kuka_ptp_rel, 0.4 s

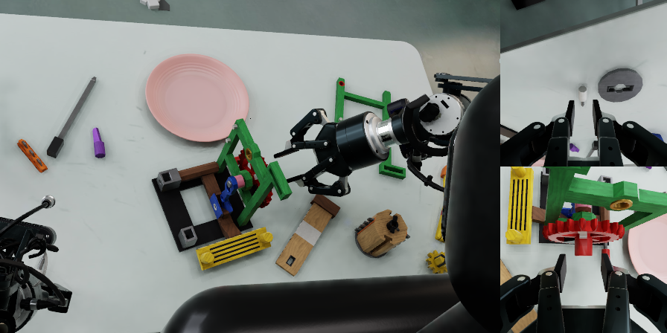R joints 91 -37 -31 86 47 6 -27, 363 -118 126, 12 55 -83, 93 24 29, 40. L joints -41 64 6 -128 83 -8 44, 223 267 57, 36 -10 -93, 28 96 0, 25. Camera 3 203 857, 42 -30 -85, -15 -95 27

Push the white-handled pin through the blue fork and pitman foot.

R: GRIP(40.4)
L: PTP_REL {A1 0.37, A2 -3.35, A3 0.46, A4 4.21, A5 1.10, A6 -0.04, A7 -1.32}
L: GRIP(25.9)
